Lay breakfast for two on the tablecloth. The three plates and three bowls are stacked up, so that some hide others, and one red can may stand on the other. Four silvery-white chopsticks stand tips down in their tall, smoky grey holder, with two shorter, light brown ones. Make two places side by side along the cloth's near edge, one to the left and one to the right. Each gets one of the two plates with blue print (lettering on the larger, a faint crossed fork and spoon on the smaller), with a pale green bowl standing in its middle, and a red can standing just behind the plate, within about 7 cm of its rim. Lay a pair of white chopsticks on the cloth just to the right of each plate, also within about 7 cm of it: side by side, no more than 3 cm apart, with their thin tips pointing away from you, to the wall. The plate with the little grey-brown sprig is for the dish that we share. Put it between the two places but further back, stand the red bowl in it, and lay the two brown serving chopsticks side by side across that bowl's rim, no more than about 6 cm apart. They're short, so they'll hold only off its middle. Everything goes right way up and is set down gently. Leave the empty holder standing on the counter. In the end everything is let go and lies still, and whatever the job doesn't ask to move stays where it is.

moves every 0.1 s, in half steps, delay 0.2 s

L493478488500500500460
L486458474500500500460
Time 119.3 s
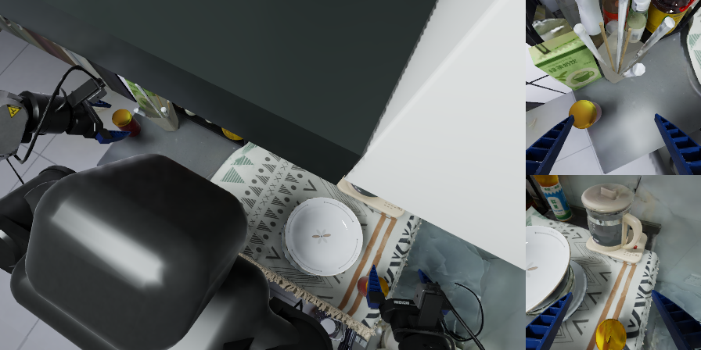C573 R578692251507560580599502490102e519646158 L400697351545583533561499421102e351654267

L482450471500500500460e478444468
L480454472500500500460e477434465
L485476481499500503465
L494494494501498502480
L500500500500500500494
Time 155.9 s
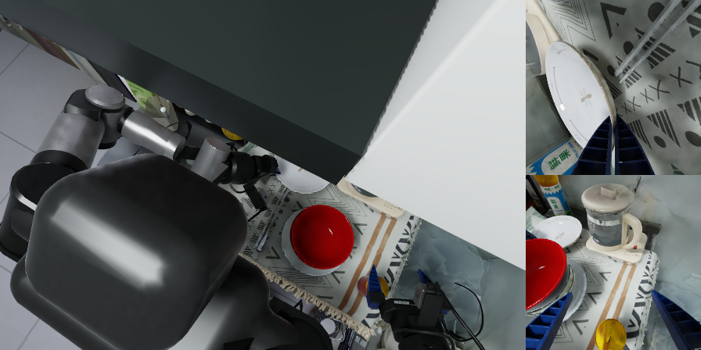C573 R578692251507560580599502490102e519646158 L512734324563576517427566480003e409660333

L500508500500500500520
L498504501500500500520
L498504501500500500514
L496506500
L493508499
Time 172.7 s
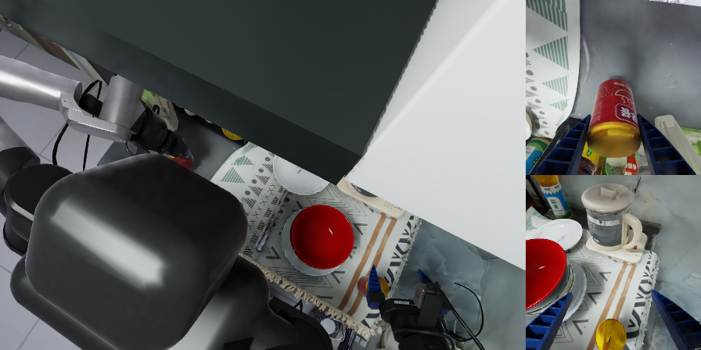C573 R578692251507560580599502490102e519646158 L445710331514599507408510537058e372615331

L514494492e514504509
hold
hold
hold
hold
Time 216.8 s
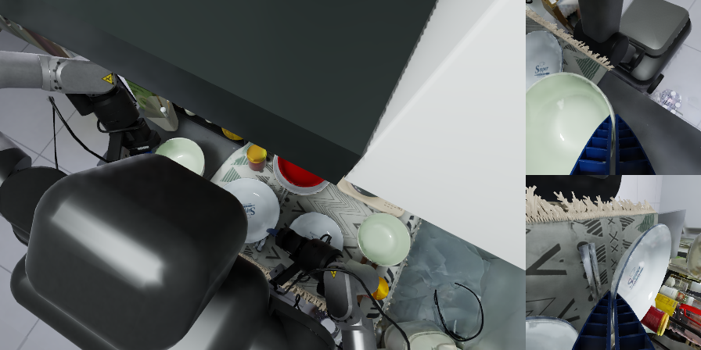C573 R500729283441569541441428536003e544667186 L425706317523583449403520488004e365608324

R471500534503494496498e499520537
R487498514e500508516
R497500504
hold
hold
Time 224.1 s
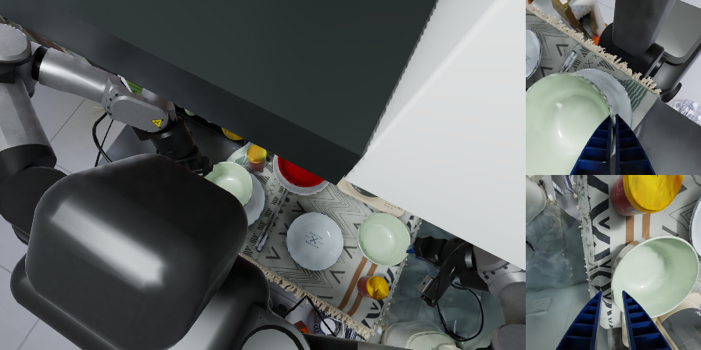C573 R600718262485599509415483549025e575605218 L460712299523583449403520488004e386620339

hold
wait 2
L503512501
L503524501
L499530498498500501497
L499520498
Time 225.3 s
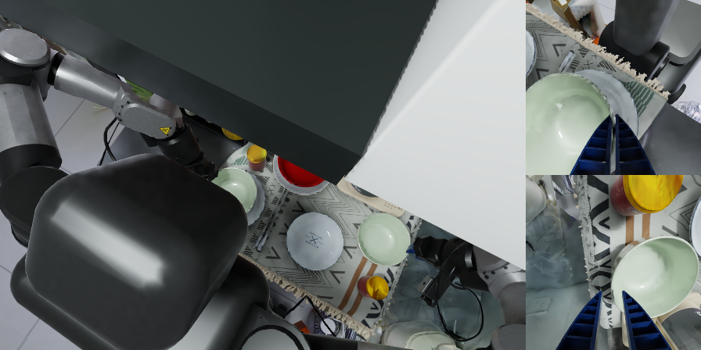C573 R600718262485599509415483549025e575605218 L460720299523583448403519488004e389625341

L500522500
L499518498
L499514498
L500512500
L500508500499500503519
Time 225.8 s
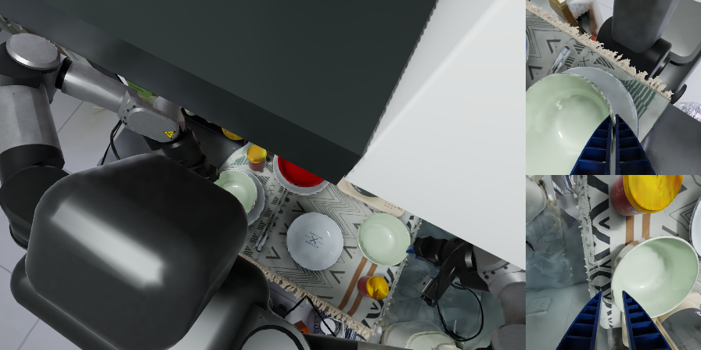C573 R600718262485599509415483549025e575605218 L461724299523583448403519487004e391628341

L500504500499500503519
L498504501500500500514
L496502502
L496502502
hold
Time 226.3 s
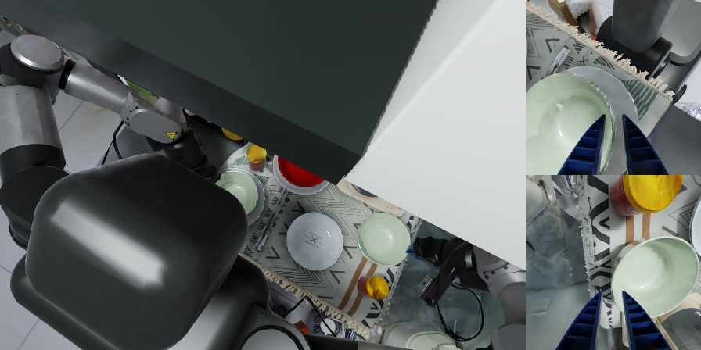C573 R600718262485599509415483549025e575605218 L461725299523582448403519488021e391628341

hold
L496486500
L493472499
L496464500
L496466500
L498480501
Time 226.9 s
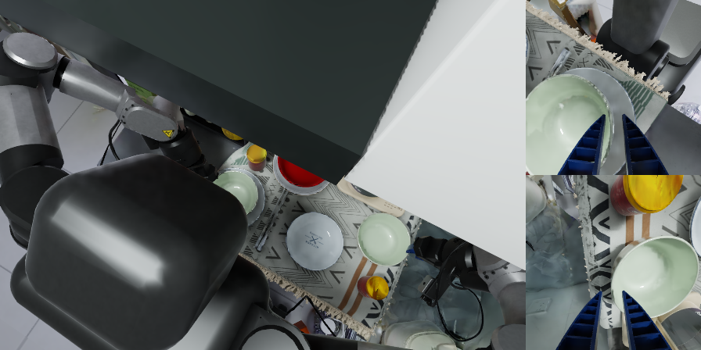C573 R600718262485599509415483549025e575605218 L460721299523582448403519487021e390626341

L498492501
hold
hold
hold
hold
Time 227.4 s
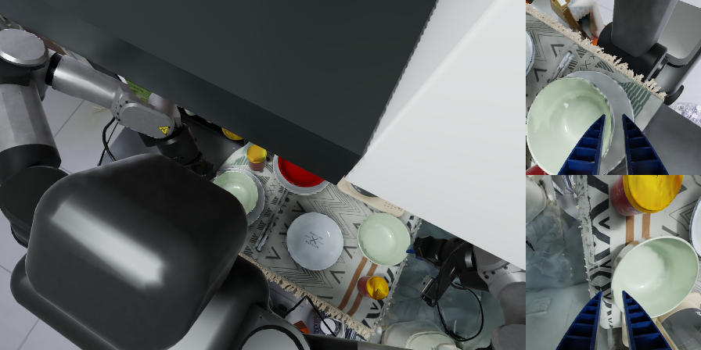C573 R600718262485599509415483549025e575605218 L459718299523582448403519487021e387624340

L495494507495494498500
L488490516487488498500
L487496518491488500500
L484486525486482496500
L480472534481476490500
L470466550483466489500
L470460550483466486500
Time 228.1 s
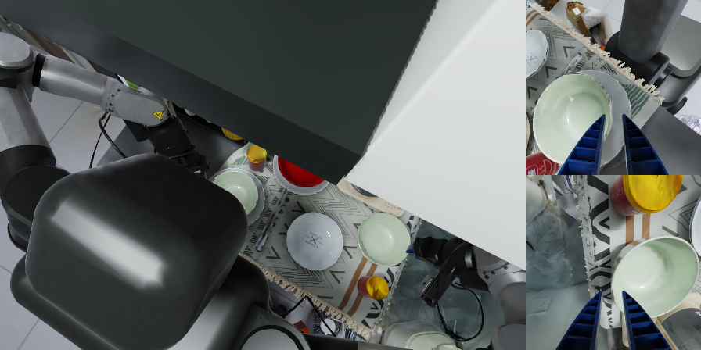C573 R600718262485599509415483549025e575605218 L455712305537573442407522469021e378621335

L464456551488464486500
L461454553492462489500
L457454551493462490500
L459458550491462491500
L466474539492468493500
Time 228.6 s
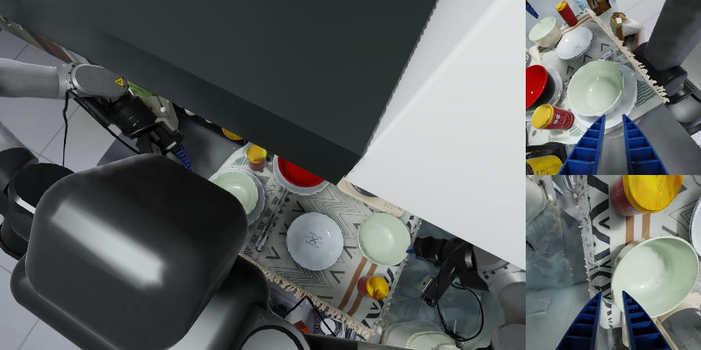C573 R600718262485599509415483549025e575605218 L447700318563561451425529440021e365614325

L475488529493478495500
L480492522493482495500
L481492524494482494500
L486498512496488497500
L485500515494488497500
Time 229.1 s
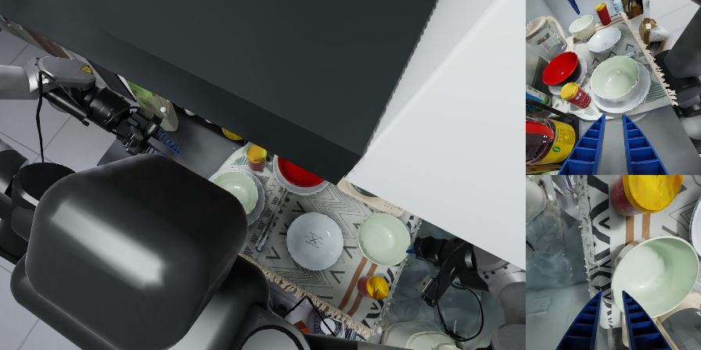C573 R600718262485599509415483549025e575605218 L442695324574554460439529426021e361609320

L485496522493482490500
L480498527493478490500
L484502516493486495500
L484502516493486495500
L484498520493480490500
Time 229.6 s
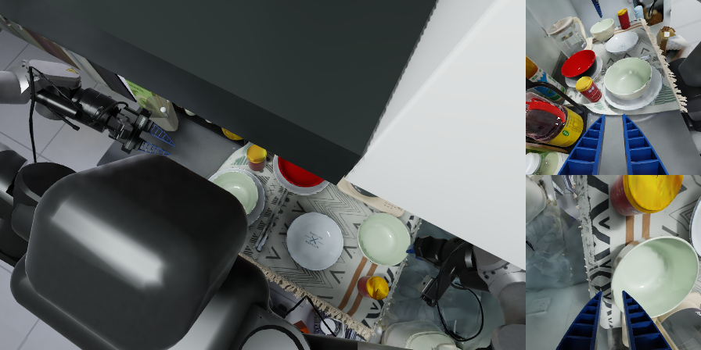C573 R600718262485599509415483549025e575605218 L439694329582547467451528418021e360609318

L478500523492476489500
L478502523493476490500
L477504521493478490500
L479502520494478489500
L486504512497486495500
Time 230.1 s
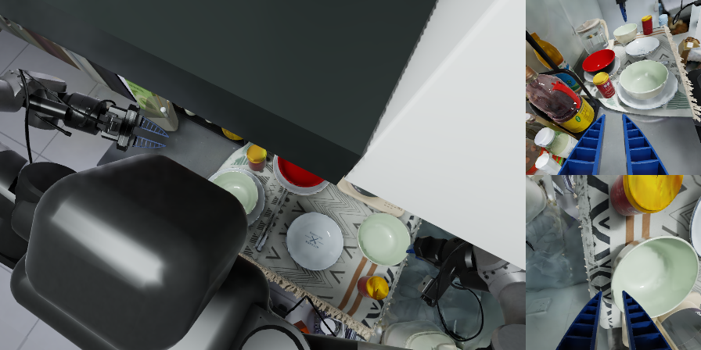C573 R600718262485599509415483549025e575605218 L435692336592535484473528408021e359610318

L485504510495486496500
L484500520495480491500
L477504521495478491500
L484504513497486495500
L487504514495486496500
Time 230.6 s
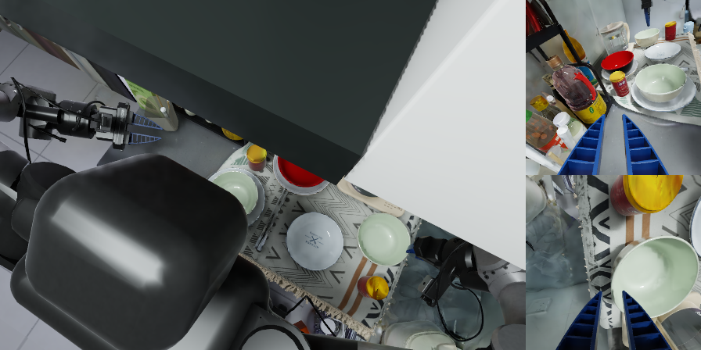C573 R600718262485599509415483549025e575605218 L431692340596528498490527404021e358612317

L487502518497484495500
L484504517497482495500
L484502517497484495500
L490504510496490497500
L492504511496492497500
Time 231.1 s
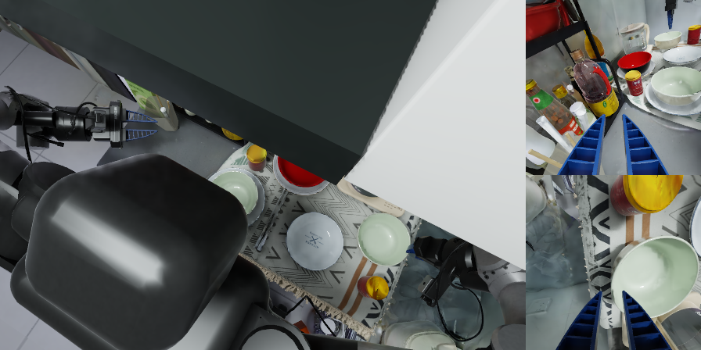C573 R600718262485599509415483549025e575605218 L428691345597523510504525403021e358613317

L493502513498490496500
L493502513498490496500
L494502510498492496500
L496502509498492496500
L494504510498492496500
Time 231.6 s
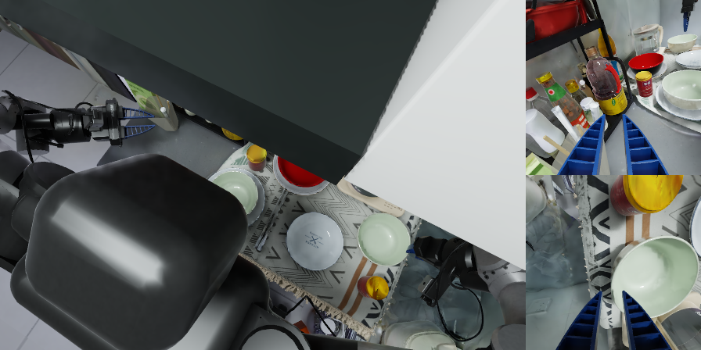C573 R600718262485599509415483549025e575605218 L427691349596520518513523404021e357615317

L495504507496494497500
L495504507497496499500
L495502507499496498500
L496502505499496498500
L497504504499496498500
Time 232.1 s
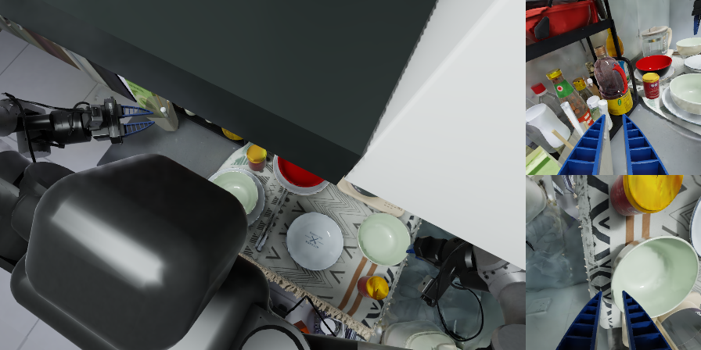C573 R600718262485599509415483549025e575605218 L426691351596518522518522404021e357616317

L497504504
L497504504497496499500
L497502504
L499502503499496498500
L497502504
